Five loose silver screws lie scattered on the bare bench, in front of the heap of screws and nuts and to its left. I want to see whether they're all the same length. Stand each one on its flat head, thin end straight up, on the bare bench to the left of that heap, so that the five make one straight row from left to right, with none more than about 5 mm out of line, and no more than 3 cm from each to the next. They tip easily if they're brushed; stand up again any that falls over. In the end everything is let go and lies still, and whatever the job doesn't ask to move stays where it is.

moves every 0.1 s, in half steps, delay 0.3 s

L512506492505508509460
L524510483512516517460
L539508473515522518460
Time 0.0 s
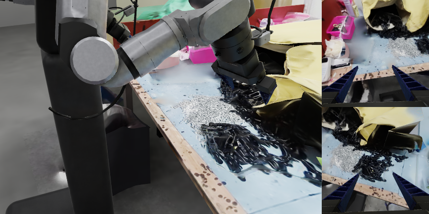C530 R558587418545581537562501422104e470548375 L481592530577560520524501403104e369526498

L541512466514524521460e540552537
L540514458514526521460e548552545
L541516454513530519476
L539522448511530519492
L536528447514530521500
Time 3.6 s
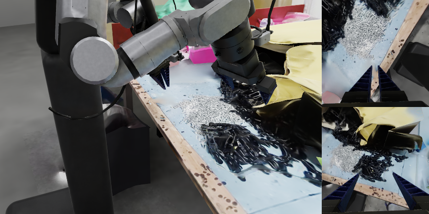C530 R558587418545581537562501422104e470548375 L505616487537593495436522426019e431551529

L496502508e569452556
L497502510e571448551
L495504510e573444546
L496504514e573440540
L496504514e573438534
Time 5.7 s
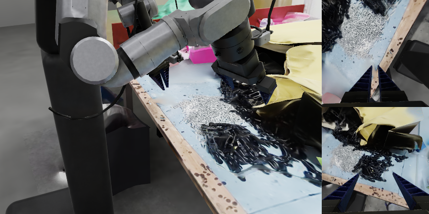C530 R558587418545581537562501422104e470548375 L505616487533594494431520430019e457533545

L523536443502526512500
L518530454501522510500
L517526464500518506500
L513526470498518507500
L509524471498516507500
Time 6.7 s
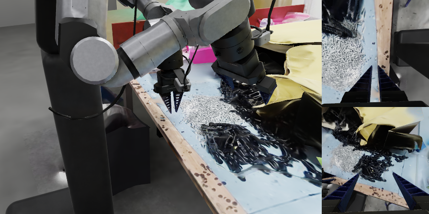C530 R558587418545581537562501422104e470548375 L511629466511598484407504465019e473533525

L502510493499508503500
L502510493499508503500
L502510495499508503500
L502508493499506503500
L503504497
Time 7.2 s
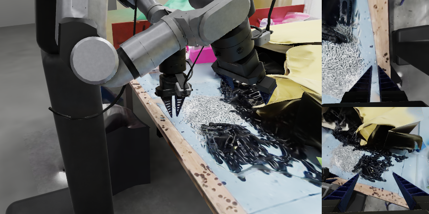C530 R558587418545581537562501422104e470548375 L512633464506598482404501473019e474533522

hold
hold
hold
hold
hold
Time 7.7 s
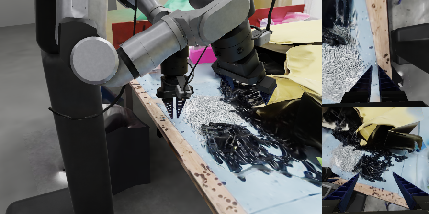C530 R558587418545581537562501422104e470548375 L512634463505598481403500475019e475533520

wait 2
L500504500
L499510498500502500500
L497512499
L496510499
L496510501501504502500
L496510499
L498510501
L498510501
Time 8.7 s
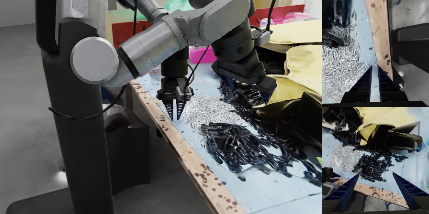C530 R558587418545581537562501422104e470548375 L512635463504598481403500477019e474534518

L496508499
L496506501
L496506501
L496506501
L496506499
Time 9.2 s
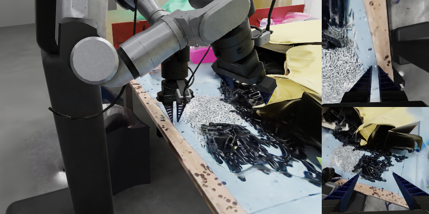C530 R558587418545581537562501422104e470548375 L512637462504598481402500478019e474534517

L498506501
L498506501
L496506501
L496506499
L496506501
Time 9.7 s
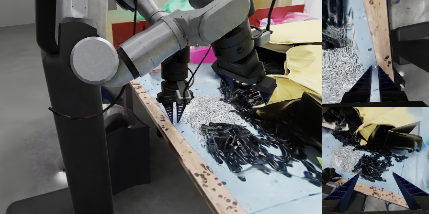C530 R558587418545581537562501422104e470548375 L512638462504598481402500478019e474534516

L500500500
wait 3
L500502500500500500492
L500502500500500500492
L498502501500500500485
L498502501500500500489
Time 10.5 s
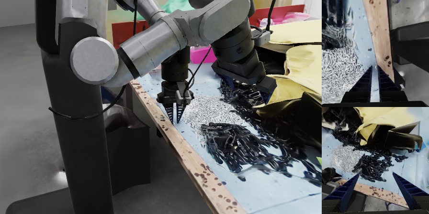C530 R558587418545581537562501422104e470548375 L512638462504598481402500478017e474535516

hold
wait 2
L499496503
L499492503
L495484510500506500498
L493478515500510500498
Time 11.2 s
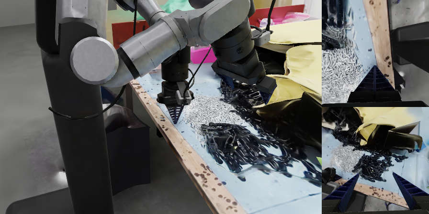C530 R558587418545581537562501422104e470548375 L512638462504598481402500478003e474534517

L479480537500512500498
L467482552500514500498
L476490540502510499498
L473496533500508500498
L465498546498510501498
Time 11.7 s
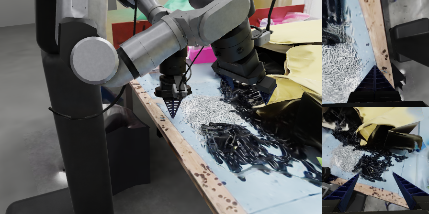C530 R558587418545581537562501422104e470548375 L508634470502598481401500485003e473532525

L466502554500510500498
L473504537500508500498
L476506529500508500498
L479508531500508500498
L483506523500506500498
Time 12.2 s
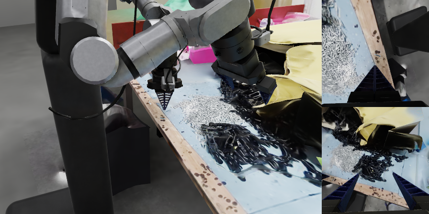C530 R558587418545581537562501422104e470548375 L502634479501598481400500492003e469531536

L489504517
L491506512500504500498
L493508509500506500498
L493510509500506500498
L495510510
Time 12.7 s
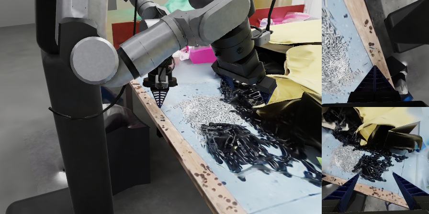C530 R558587418545581537562501422104e470548375 L498635485500598481400500498003e466530541

L494510513500502500498
L496506508
L498504505
L499504503
L499504503500500500516
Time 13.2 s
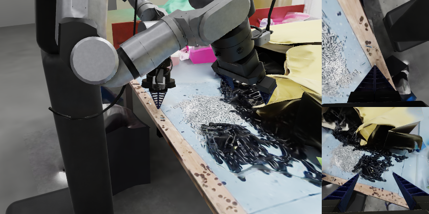C530 R558587418545581537562501422104e470548375 L497637487500598481400500501003e465530541

L500502500500500500516
L500500500500500500512
hold
hold
hold
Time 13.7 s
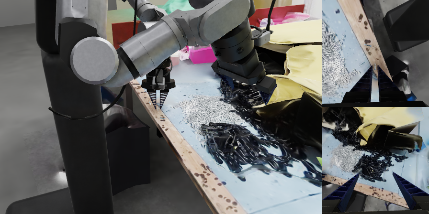C530 R558587418545581537562501422104e470548375 L497638487500598481400500501017e465530541

hold
L500500500515502501500
L501500502530500500500
L502498495534502499500
L501500502534502499500
L503498501534500499500
L503498503534500499500
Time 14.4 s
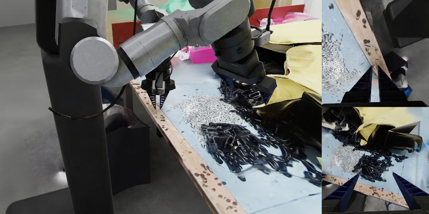C530 R558587418545581537562501422104e470548375 L497638487500600494400500501017e469531535

L503500503535500498500
L503502503535500498500
L503502503521500499500
L504502505506500500500
L503500508
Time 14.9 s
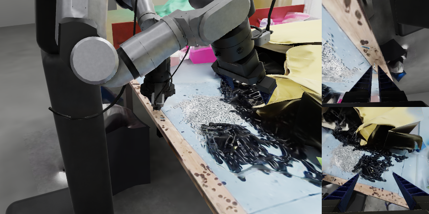C530 R558587418545581537562501422104e470548375 L497638488500597525400500501017e474534518

hold
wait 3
L500502500500500500493
L500504500500500500493
L500504500500500500485
L499502498500500500489
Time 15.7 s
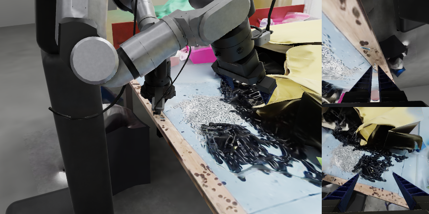C530 R558587418545581537562501422104e470548375 L497638488500595531400500502016e474535512

L499500498
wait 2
L499492498
L499484498
L503482501500492489498
L503484501500484481498
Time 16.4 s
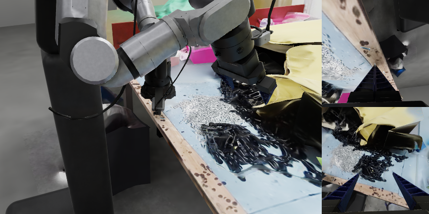C530 R558587418545581537562501422104e470548375 L497638488500595531400500502003e474535513

L499486503498480477498
L500486506499478473498
L500486511496476472498e474518528
L500488511494478472498e472518529
L498488511494476472498
